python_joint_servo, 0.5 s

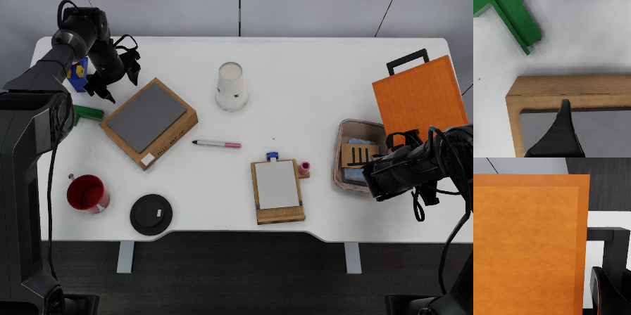R joints 19 116 -31 87 -54 10, 293 -394 162, 37 -72 -58, -93 -24 -29, 11. L joints 0 148 -124 0 67 -48, 508 293 99, 0 0 -100, 73 -68 0, 60. Camera 10 -2 857, 39 2 -92, 1 -100 -1
right.servo_j([0.331, 2.031, -0.546, 1.527, -0.939, 0.181])
right.gripper.move(0.011)
left.servo_j([0.002, 2.590, -2.172, 0.004, 1.175, -0.843])
left.gripper.move(0.060)

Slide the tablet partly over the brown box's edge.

right.gripper.move(0.000)
left.servo_j([0.005, 2.642, -2.128, 0.010, 1.084, -0.844])
left.gripper.move(0.062)
